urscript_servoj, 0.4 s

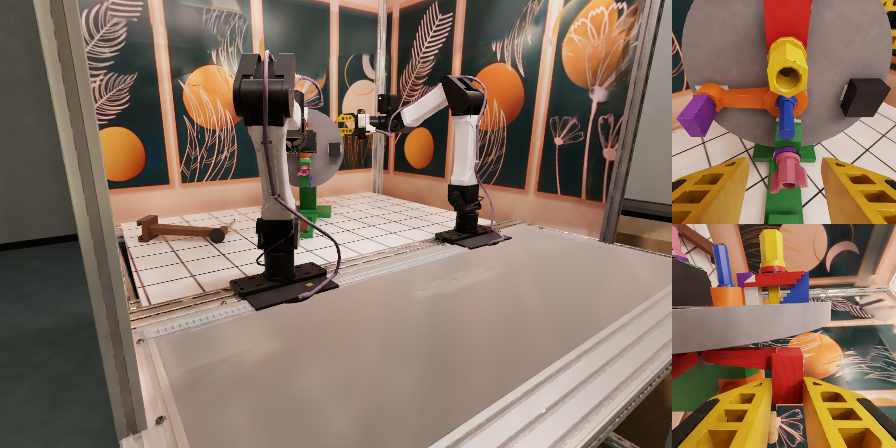R joints 6 93 66 26 -64 -88, 413 -121 323, 37 93 -2, 4 0 100, 19. L joints -35 69 45 9 -1 -2, 331 72 262, 80 -55 -26, -56 -83 2, 48. Camera -667 608 328, 80 -54 -26, -55 -83 0
servoj([0.1053, 1.6145, 1.1444, 0.4530, -1.1177, -1.5430]) # right
rq_move(203) # right
servoj([-0.6187, 1.1975, 0.7808, 0.1550, -0.0132, -0.0300]) # left
rq_move(125) # left

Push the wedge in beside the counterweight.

servoj([0.1074, 1.6136, 1.1266, 0.4957, -1.1416, -1.5612]) # right
rq_move(237) # right
rq_move(124) # left
